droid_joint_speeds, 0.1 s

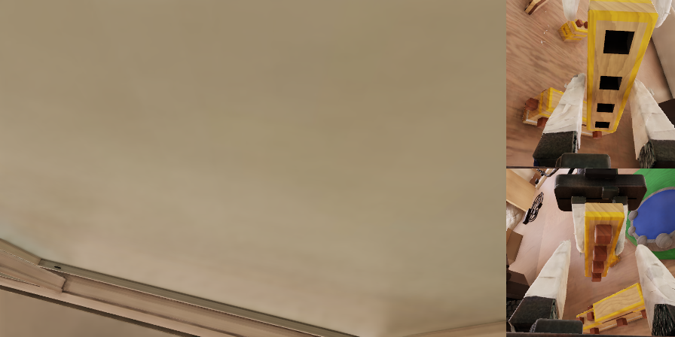R joints 21 120 -35 -64 59 -35, 174 -62 185, -11 97 -23, 68 -9 -72, 50. L joints -28 128 -55 -46 -57 38, 148 -14 156, -25 -96 -14, -68 7 73, 31. Camera 521 97 952, -45 -9 -89, -19 98 0

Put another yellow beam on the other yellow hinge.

[0.08, 0.07, -0.07, -0.06, -0.10, 0.08, 0.51, 0.00, 0.00, 0.00, 0.00, 0.00, 0.00, 1.00]
